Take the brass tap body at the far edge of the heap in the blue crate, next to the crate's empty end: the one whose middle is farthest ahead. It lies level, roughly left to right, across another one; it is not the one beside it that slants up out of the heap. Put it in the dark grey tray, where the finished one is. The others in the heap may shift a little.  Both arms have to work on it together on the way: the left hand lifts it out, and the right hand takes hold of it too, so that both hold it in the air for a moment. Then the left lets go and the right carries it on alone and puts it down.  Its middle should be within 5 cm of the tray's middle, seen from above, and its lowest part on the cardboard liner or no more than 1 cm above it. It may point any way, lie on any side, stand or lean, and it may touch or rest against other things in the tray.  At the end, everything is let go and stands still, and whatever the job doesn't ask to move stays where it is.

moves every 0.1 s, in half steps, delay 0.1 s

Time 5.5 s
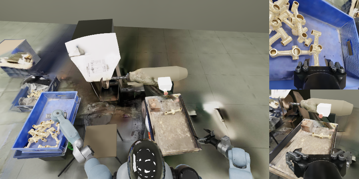C551 R613758354462559571589502545104e619727212 L313794407457579544498451587052e407758312

L488522510e474486489
L490518508e472486486
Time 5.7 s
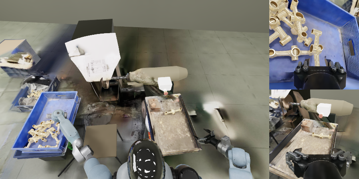C551 R613758354462559571589502545104e619727212 L312796409457579544498451587052e406757312

L489516502
L497518506
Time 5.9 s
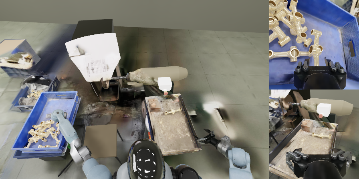C551 R613758354462559571589502545104e619727212 L311798409457579543498451587052e403756311

L495512505500502498500
L493512505e483488495
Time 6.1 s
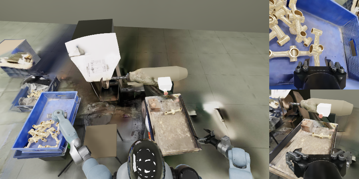C551 R613758354462559571589502545104e619727212 L310799410457579544498451587052e403755311

L493510503e483488493
L496508499498500502460
